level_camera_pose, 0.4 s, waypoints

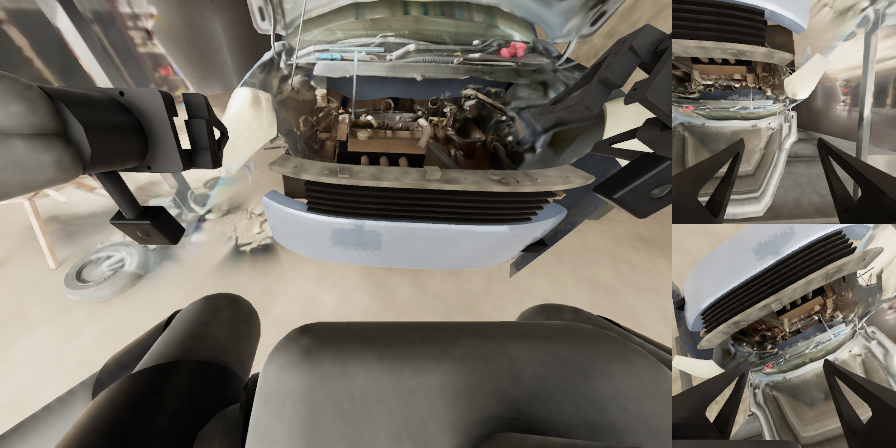R 306 97 262, -3 61 79, -88 -39 27, 89. L -188 107 255, 1 38 93, -100 0 1, 89. Base. Camera 158, 1 73 68, 100 -1 0
R577524315497561579412461527089 L453527314501538593400500501089 B500500500

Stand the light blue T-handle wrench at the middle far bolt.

B518494500
